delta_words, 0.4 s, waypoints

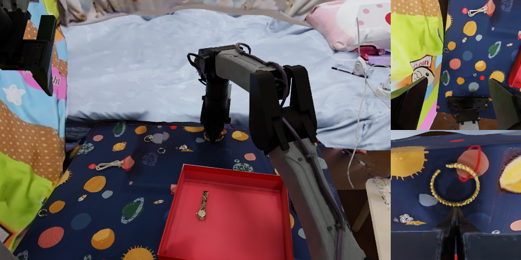R 51 530 652, 1 97 23, 99 2 -15, 0. L -285 237 426, -3 86 50, 100 3 2, 87. Camera 549, 0 61 79, 100 0 0

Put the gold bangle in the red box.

R right 3 down 3 tipaway 0 open 41 L right 0
